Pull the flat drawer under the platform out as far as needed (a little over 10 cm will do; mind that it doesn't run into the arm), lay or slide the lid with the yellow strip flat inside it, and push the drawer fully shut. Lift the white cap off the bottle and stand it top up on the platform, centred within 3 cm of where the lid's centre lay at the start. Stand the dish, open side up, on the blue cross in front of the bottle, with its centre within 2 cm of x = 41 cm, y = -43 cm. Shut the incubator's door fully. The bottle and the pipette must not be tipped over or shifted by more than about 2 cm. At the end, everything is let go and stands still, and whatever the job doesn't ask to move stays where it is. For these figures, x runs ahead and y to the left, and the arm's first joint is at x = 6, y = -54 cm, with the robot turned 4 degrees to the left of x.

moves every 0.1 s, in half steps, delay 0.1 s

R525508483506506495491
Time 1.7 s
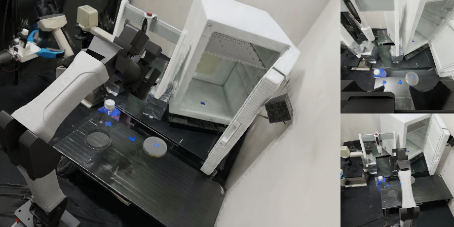C540 R505619401538564567587501450074

R551514465514510492491
R584536429519518488484
R606556412519522485487
R614570405519522485479
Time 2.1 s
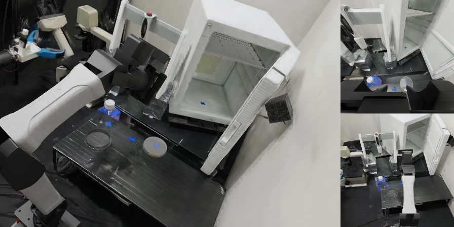C540 R517616395551548571581500442051

R614580408517518486489
R613584411517516486479
R611586415519514488490
R609584422517512489484
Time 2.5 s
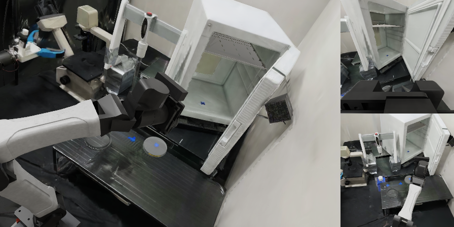C540 R541621378571526566569498427020

R611582428517510492495
R618586440513510497492
R626600447512510506500
R626600457511508511492
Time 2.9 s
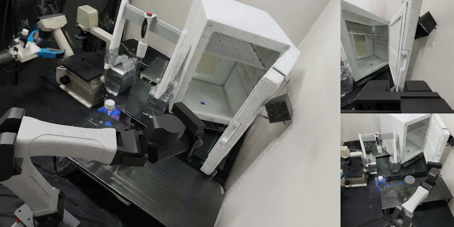C540 R563624365580504560560493420004

R627592461511508511500
R619570490508506514500
R615534514507502509500
R596510541505500503500
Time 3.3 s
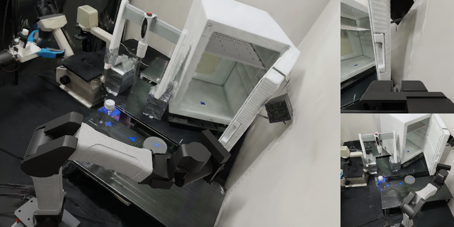C540 R584636360583505556556498417000

R580506557
R555518561504502505500
R544526549503504508500
R532532521503506510500
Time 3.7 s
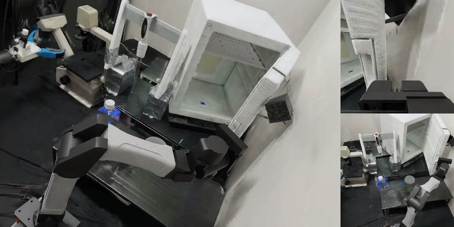C540 R596633369582502558558497419000

R524532504502506509500
R514532502500504510500
R513534500500504510500
R511534501500502510500
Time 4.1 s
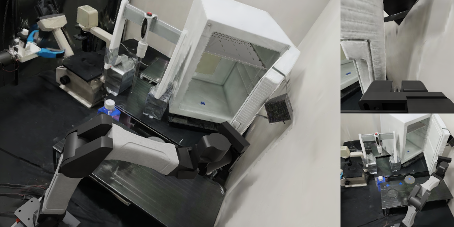C540 R598632371582501557557497418000

R511536501501502512500
R510534503500502510500
R504522502501502507500
R501506502
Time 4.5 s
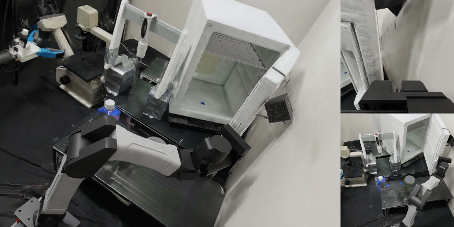C540 R599637371583504556556500417000

hold
R500496500
R500496500
hold
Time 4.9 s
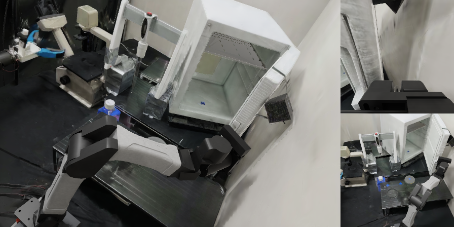C540 R599637371583505556556500417000

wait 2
R493498508
R488498514
R462498530500496500500
R437500539500492500500
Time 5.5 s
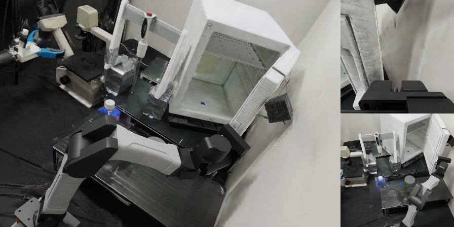C540 R599637371583505555555500416000

R404500565500482500500
R385498583502476499500
R382498590502474499500
R385496593502474499500
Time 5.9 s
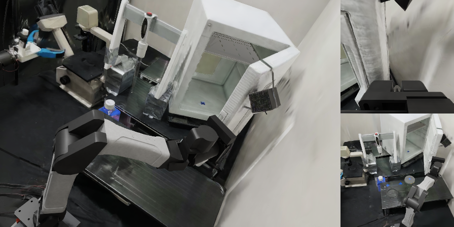C540 R587637382579506561561500421000

R393498594502476499500
R400498593502478499500
R412498595502480499500
R419500594502482499500
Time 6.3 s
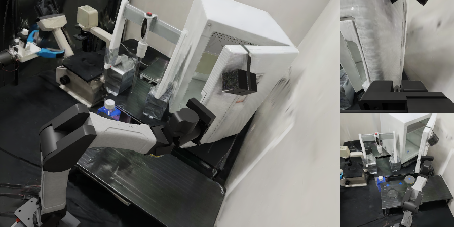C540 R571637400569506572572500431000

R431500590502482499500
R441500590502482499500
R458498579502486499500
R473498572502488499500
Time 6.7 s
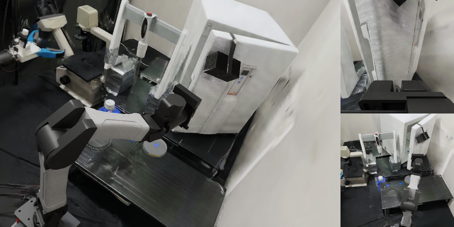C540 R560637416561506579579500439000

R483498559502490499500
R488498550502492499500
R491500540502494499500
R493500536502494499500
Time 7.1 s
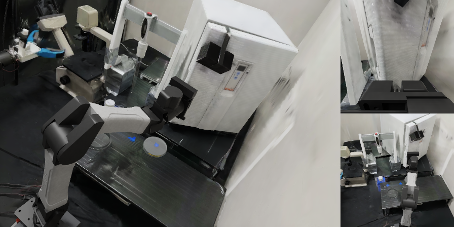C540 R557637426557505582582500443000

R495500529
R495500527500494500500
R498500520
R496500518
